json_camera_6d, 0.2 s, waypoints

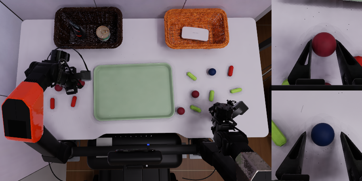R 407 91 846, 50 -31 81, 64 76 -11, 52. L -261 -35 862, 27 10 96, 10 99 -13, 35. Camera 874, 0 -15 -99
{"right": {"position": [0.407, 0.091, 0.846], "rotation": [0.579, -0.573, -0.580, 0.643, 0.758, -0.106], "gripper": 0.052}, "left": {"position": [-0.261, -0.035, 0.862], "rotation": [0.957, -0.135, -0.256, 0.103, 0.986, -0.133], "gripper": 0.035}}

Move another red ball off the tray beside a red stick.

{"right": {"position": [0.408, 0.089, 0.847], "rotation": [0.576, -0.586, -0.571, 0.648, 0.752, -0.119], "gripper": 0.054}, "left": {"position": [-0.260, -0.034, 0.867], "rotation": [0.956, -0.139, -0.257, 0.103, 0.983, -0.150], "gripper": 0.000}}
